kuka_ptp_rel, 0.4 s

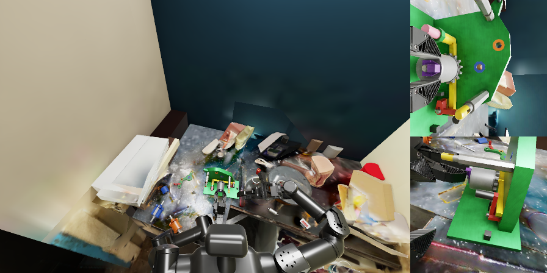R joints -81 -74 86 -101 -146 53 -18, 417 -177 96, 17 68 -71, 6 -72 -69, 69. L joints -25 26 -68 -120 37 19 67, 460 -38 76, 97 -14 -18, -16 -99 -6, 31. Camera -75 76 1192, 70 -1 -71, -2 -100 0

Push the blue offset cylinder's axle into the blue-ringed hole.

R: GRIP(69.9)
L: PTP_REL {A1 0.75, A2 0.78, A3 -0.77, A4 -1.96, A5 -0.47, A6 0.29, A7 1.29}
L: GRIP(32.4)
